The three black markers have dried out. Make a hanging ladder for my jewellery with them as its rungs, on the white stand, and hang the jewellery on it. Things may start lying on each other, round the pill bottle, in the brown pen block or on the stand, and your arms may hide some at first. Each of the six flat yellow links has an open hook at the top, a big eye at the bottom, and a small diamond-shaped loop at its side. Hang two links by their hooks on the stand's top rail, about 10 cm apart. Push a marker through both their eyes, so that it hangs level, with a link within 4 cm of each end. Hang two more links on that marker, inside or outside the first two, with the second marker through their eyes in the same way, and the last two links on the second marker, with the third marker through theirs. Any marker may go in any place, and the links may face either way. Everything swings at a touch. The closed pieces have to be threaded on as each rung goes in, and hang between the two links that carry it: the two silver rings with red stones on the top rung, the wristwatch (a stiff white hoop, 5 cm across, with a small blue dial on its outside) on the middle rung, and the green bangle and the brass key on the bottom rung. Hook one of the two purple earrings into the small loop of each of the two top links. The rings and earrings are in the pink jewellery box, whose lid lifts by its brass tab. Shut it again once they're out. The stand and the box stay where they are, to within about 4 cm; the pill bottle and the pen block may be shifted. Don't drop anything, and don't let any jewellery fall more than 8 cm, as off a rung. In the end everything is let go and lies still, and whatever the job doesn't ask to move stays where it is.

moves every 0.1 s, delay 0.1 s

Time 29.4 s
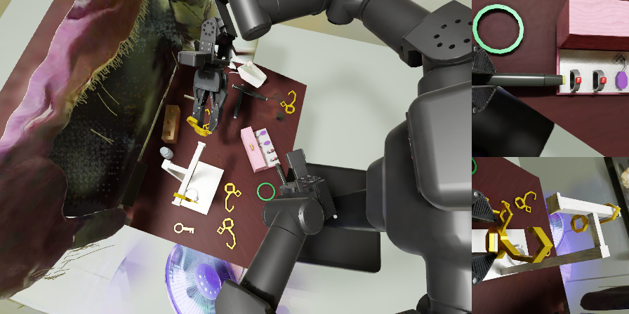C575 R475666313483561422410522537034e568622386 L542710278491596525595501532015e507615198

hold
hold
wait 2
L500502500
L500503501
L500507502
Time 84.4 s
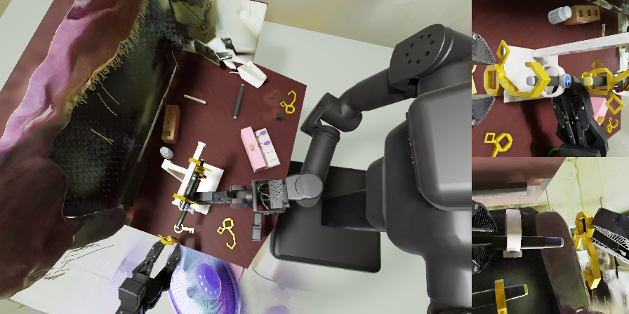C575 R464682266400501497498401514014e579671328 L453686236529561574593501463034e517628179

hold
R501499501 L501499503
R501499502 L502498505
R502500503501499500490 L503498506
R502501504502499500490 L504500506
R502501503 L504500506
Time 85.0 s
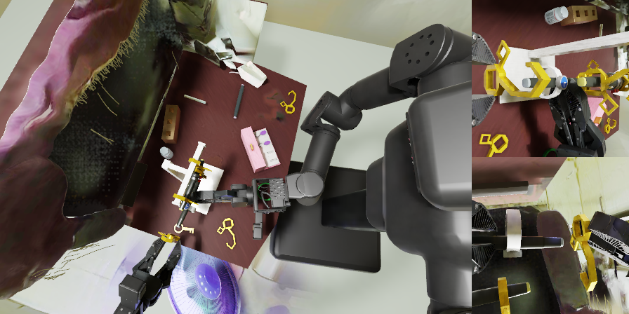C575 R465682267400501497499401512014e579671330 L454684238528561574593501463034e517628178

R502500502501499499490e495497508 L504500505
R503501505e496497511 L504499505
R503500509 L504500506
R503501509 L504500507
R503502508 L504500507500499499490
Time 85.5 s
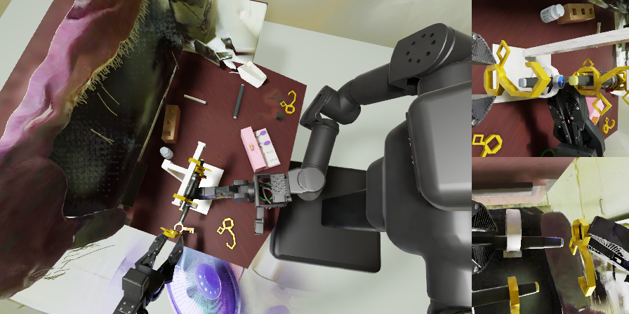C575 R466682270400502496498401511014e578671333 L455684241529561574593501463034e518628176

R502501505 L504499506
R502499504 L504499506
R503500502 L504499506
R504503502 L504499507
R502505502 L504499506
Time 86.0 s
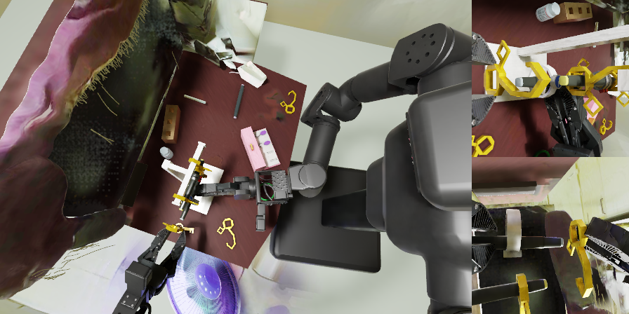C575 R467682272400501496498401511014e579670336 L457683244528561574593501464034e519628174

R500505503 L504499506
R498502504 L504500505
R498501505 L503500505
R500500504e496497506 L503500504
R502499503e497498506 L503500504500499499490
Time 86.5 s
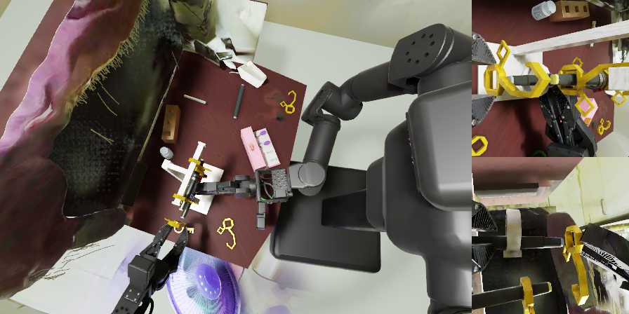C575 R467683273400502496498401511014e579670337 L458682247528561574593501464034e520627173

R503498503 L503499505
R503501505 L504499506
R503503506 L504499506
R503503506 L503500505
R502502503 L502500502
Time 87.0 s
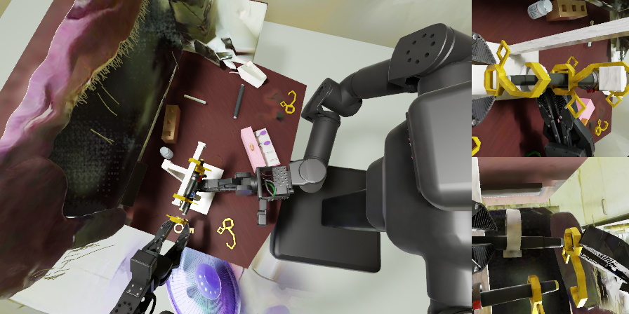C575 R468682275400502496498401511014e579670339 L460682249528561574593500464034e520627172

R501502501
hold
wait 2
L501501501
L501501503500499501490
L501501504
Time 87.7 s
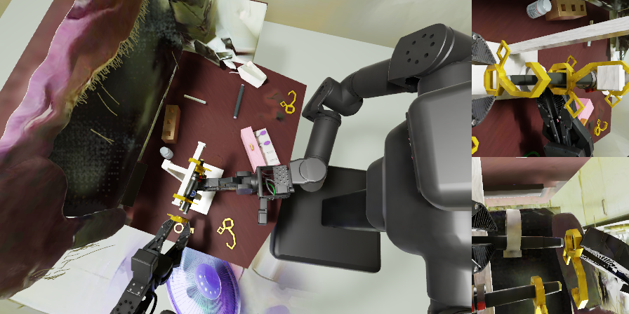C575 R469683276400502496498401511014e580670340 L460682250527561575594500465034e521627171

L502502504500500502490
L502502504
L503501503
L502501505
L502502506
